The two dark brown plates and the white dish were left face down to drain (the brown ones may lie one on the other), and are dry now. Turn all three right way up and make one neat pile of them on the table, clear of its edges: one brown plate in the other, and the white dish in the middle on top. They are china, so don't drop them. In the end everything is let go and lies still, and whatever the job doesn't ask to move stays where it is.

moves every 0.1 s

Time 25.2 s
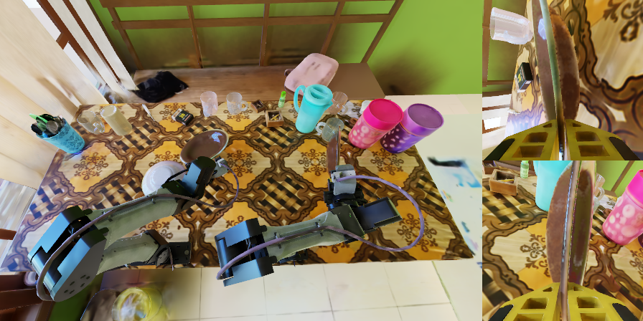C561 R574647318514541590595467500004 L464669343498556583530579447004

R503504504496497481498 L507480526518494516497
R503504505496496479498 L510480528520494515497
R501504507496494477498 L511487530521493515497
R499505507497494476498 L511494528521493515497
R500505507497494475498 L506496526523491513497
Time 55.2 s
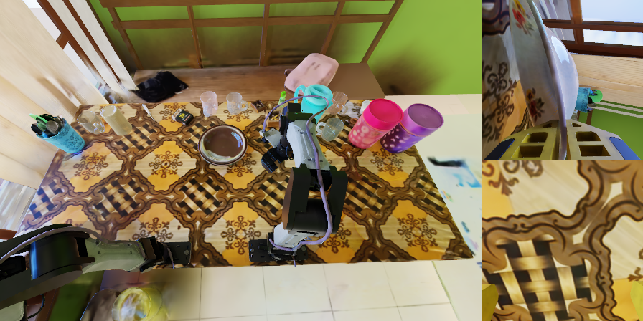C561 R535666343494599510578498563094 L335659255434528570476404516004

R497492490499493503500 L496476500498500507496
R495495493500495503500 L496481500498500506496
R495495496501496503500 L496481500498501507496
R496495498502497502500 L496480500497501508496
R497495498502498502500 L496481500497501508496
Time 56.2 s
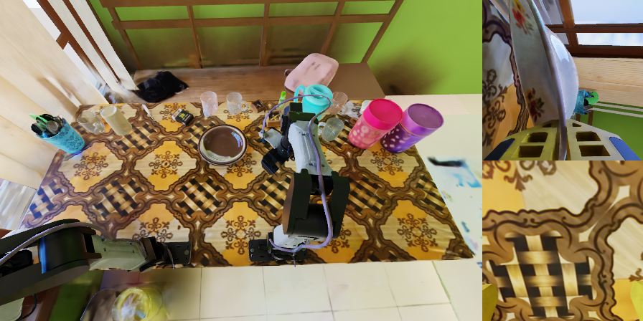C561 R533664341491599510574500567094 L334654255432527568481404519004

R501503499
R501503499
R501502499
R501502499
R501502499
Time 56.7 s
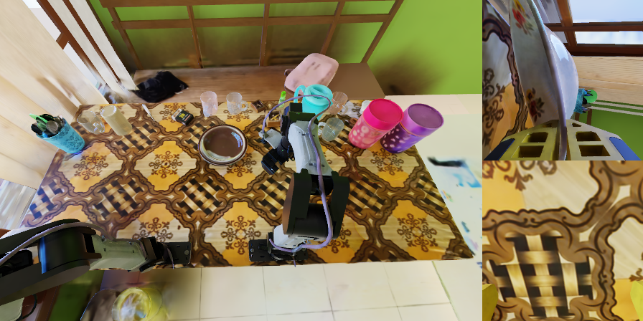C561 R533664341491599510574500567094 L334654256432526569482403518004

R500502499
hold
hold
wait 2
L501500504498502502496
L502498509496503504496
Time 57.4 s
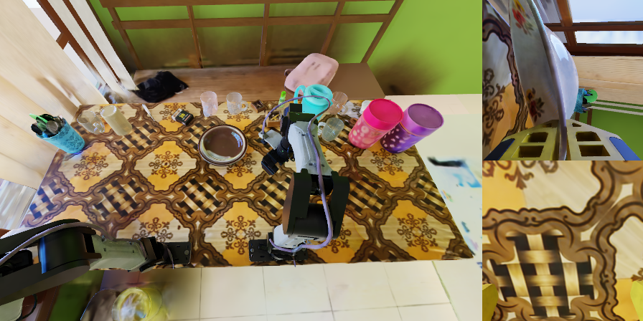C561 R533664340491599509574501567094 L334654256433526569483403519004

L504494520492507509496
L506490528488509513496
L509488534485511516496
L511490535484511518496
L510494533483510518496
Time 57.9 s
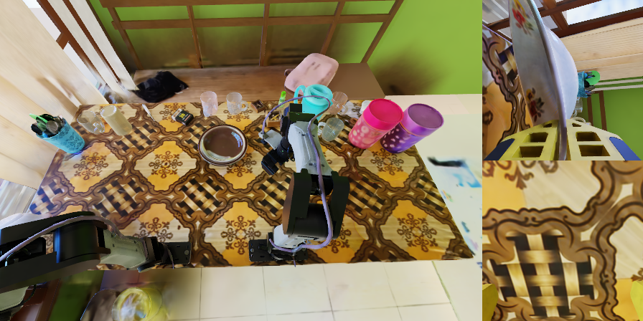C561 R533664340491599509574501567094 L336648268439524576504406533004

L510498531482510517496
L509500529482509518496
L509502528482508518496
L510506526482508518496
L509508525482508519496
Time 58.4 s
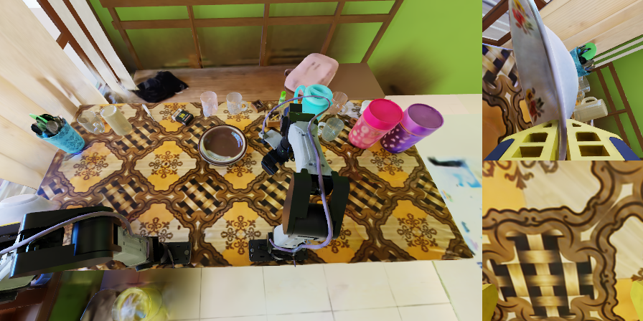C561 R533664340491599509574501567094 L340644282448523582533416544004

L509510523482508520496
L510511523482507520496
L510511523483508521496
L509510522483508522496
L508510522483508523496
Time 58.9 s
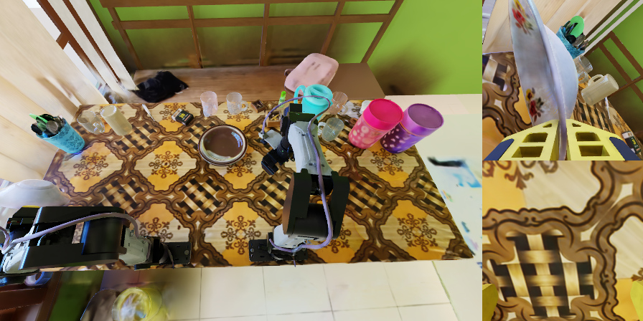C561 R533664340491599509574501567094 L345644294457524587559435547004

L508510522483508523496
L508510522483508523496
L508510521483508524496
L508511520483507524496
L509512520483507524496
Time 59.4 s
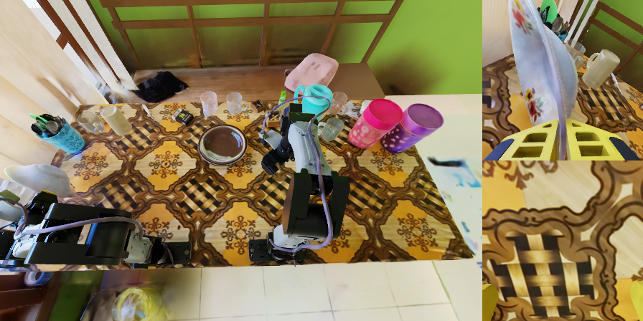C561 R533664340491599509574501567094 L351645306466527590581460543004

L509512520484507524496
L509512519485508524496
L510513518485508524496
L510513518486508525496
L512513518487508525496
